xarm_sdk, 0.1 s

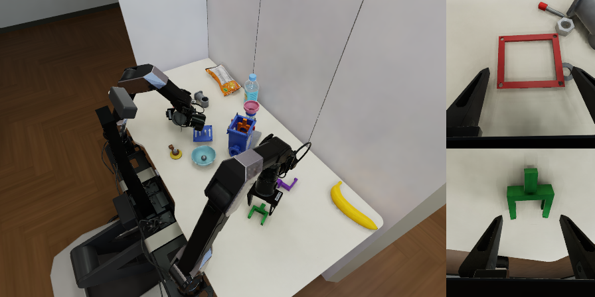R 297 -292 54, -17 -14 -98, 46 -88 5, 69. L 291 279 36, 34 75 -56, 91 -41 1, 96. Camera -15 -563 831, 34 54 -77, 85 -53 0
right.set_servo_cartesian([297.0, -292.1, 53.6, 177.0, 12.3, 27.0])
right.set_gripper_position(604)
left.set_servo_cartesian([291.0, 279.0, 35.5, 179.3, -55.7, 66.3])
left.set_gripper_position(840)

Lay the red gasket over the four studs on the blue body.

right.set_servo_cartesian([296.9, -292.0, 53.4, 177.0, 12.3, 27.0])
right.set_gripper_position(613)
left.set_servo_cartesian([293.0, 282.9, 30.9, 177.9, -57.1, 67.5])
left.set_gripper_position(850)
